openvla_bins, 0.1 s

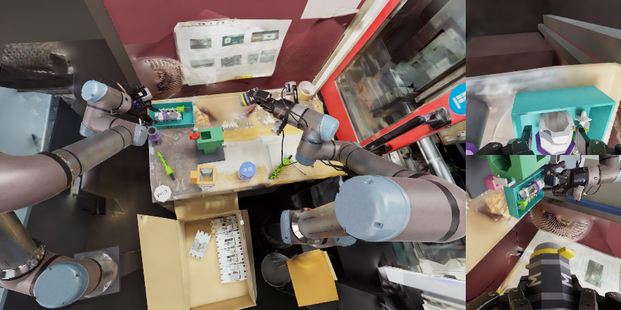R 79 -224 842, -75 -47 46, -38 -26 -89, 51. L -361 -182 1023, 38 11 92, -10 -98 16, 53. Camera 982, 10 -34 -94

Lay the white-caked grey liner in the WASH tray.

128 128 128 128 128 128 30 125 130 113 120 126 117 122
